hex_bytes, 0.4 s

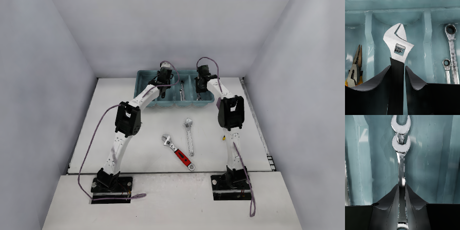R 192 803 696, -4 80 60, 100 0 7, 11. L -45 748 716, 0 52 85, 100 2 -2, 23. Camera 852, 1 85 53, 100 -1 0

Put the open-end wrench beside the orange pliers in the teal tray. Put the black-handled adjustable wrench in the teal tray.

7488038D380580A803FFF5C07EB9837F776580BFFF
